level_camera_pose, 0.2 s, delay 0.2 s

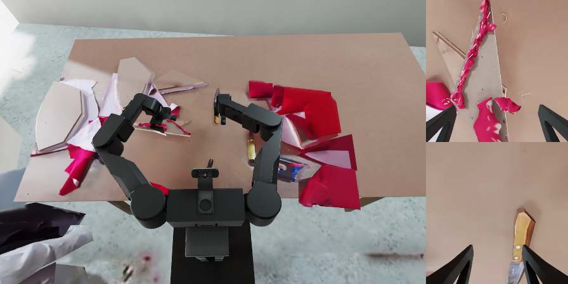R 42 1133 770, 2 99 11, -100 1 4, 55. L -276 1094 686, 22 98 -2, -29 5 -96, 90. Camera 1201, -1 88 47, 100 2 0
R510783443502599511400501504055 L431774422522598498471505404090

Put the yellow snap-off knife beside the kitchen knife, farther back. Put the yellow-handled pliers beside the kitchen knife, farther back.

R524780422500599513400500500063 L455776403525596485425509435075
